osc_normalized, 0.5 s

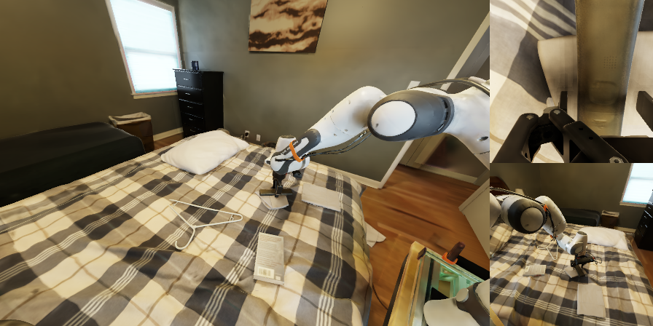R 670 -119 32, 0 0 -100, -78 63 0, 72. Camera 262 488 641, 65 -56 -52, -63 -77 6

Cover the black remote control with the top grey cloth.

[-0.005, 0.002, 0.030, 0.000, 0.000, 0.000, -0.64]
